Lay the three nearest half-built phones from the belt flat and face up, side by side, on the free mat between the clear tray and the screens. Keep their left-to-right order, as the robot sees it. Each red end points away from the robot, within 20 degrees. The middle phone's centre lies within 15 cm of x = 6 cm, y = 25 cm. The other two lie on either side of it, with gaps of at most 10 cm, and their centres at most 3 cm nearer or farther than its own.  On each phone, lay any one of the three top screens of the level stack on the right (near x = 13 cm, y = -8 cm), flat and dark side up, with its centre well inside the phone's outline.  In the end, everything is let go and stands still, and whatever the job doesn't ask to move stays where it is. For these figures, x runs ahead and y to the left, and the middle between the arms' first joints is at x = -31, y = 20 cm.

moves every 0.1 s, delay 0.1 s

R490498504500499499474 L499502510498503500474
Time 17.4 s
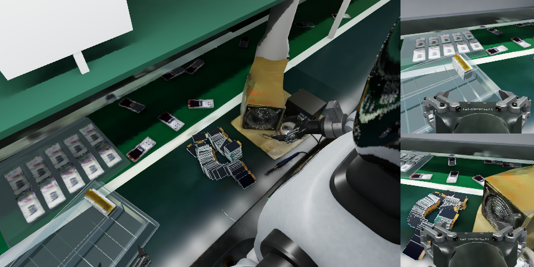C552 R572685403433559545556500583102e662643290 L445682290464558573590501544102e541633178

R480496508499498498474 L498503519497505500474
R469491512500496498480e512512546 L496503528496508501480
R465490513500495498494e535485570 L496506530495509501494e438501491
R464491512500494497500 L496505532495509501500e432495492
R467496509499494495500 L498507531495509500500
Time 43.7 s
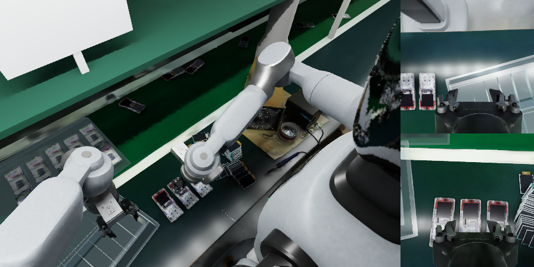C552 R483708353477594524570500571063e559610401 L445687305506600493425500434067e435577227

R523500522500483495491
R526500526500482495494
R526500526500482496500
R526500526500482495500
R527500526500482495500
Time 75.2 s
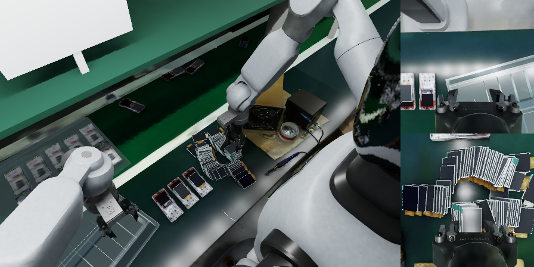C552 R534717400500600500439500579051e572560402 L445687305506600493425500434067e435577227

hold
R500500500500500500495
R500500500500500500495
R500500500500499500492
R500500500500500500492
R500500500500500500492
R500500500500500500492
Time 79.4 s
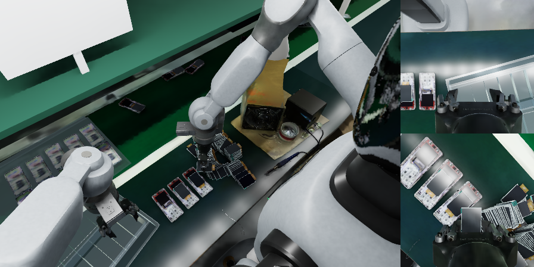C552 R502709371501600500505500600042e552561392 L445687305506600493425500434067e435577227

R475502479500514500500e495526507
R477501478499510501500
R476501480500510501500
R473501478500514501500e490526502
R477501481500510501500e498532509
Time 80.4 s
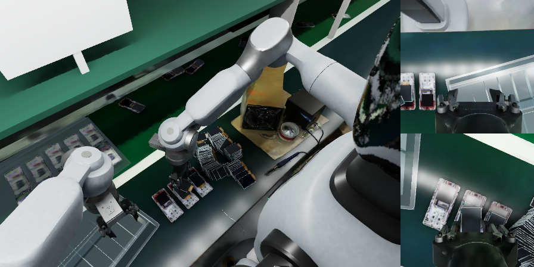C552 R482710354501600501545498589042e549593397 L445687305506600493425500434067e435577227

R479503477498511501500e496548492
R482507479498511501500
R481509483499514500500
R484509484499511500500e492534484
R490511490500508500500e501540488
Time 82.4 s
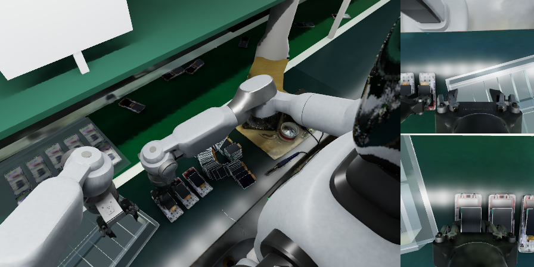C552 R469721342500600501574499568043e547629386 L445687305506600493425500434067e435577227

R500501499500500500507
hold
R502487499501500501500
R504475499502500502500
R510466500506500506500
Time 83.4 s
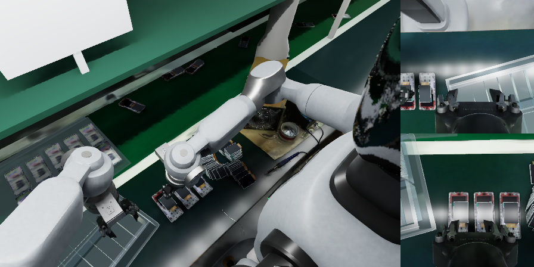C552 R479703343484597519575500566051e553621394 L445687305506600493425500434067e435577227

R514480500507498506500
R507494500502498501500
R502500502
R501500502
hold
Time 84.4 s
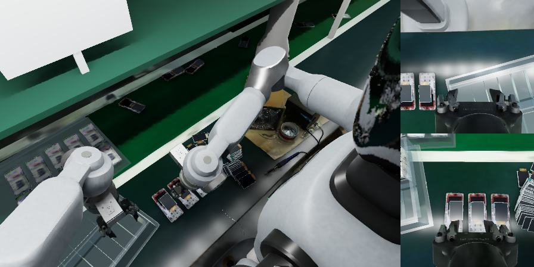C552 R483697342477594525574500567051e553613397 L445687305506600493425500434067e435577227

hold
hold
hold
hold
hold
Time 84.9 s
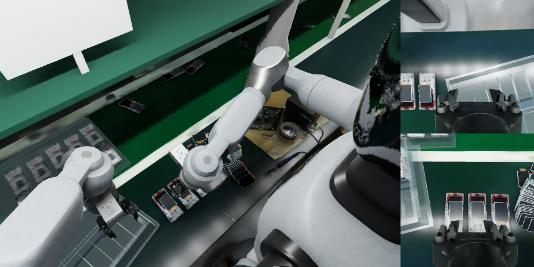C552 R484697342477594525574500567051e553613397 L445687305506600493425500434067e435577227

done
